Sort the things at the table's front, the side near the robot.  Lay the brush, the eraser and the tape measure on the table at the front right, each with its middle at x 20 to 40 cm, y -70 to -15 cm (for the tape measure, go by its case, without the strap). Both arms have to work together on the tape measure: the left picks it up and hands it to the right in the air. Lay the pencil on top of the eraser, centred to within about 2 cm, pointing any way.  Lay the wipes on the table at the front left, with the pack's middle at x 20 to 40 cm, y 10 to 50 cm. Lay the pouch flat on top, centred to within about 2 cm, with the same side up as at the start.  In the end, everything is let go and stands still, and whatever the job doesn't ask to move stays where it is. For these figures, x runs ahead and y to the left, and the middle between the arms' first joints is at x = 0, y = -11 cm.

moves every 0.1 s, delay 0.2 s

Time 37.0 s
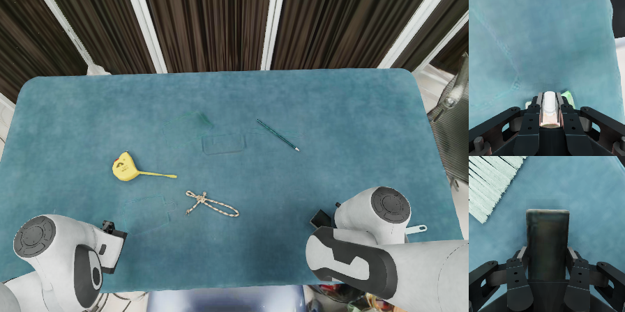C570 R571717276499600500432499427046e570560217 L420714262500600500478500402015e440556208

R498504498499499500528 L498501499500501500529
R499503499500499500528 L498500499500501500529
R499501500500499500528 L498500499500501500529
R500500500500500500520 L499500499499500500519
R500499500500500500507 L501501499499500500508
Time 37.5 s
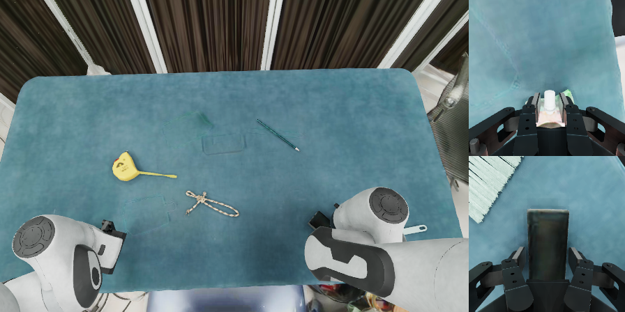C570 R571718275499600499433499426067e570560217 L419714262500600501477501403037e439556208

hold
L502501499
hold
hold
hold
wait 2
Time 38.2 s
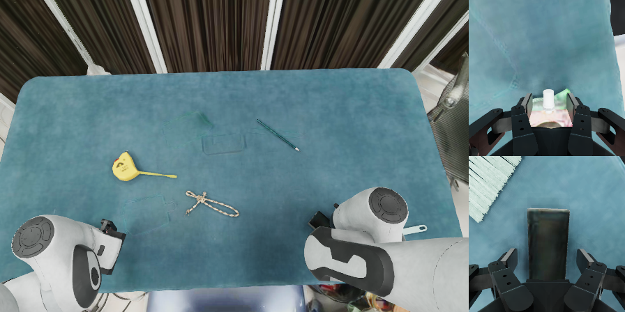C570 R571718275499600500433499426074e570560218 L419714262500600500476500403044e439556208

hold
R500493499 L501494499
R500486498 L501488498
R500473499 L501480499
R500461499 L501471499
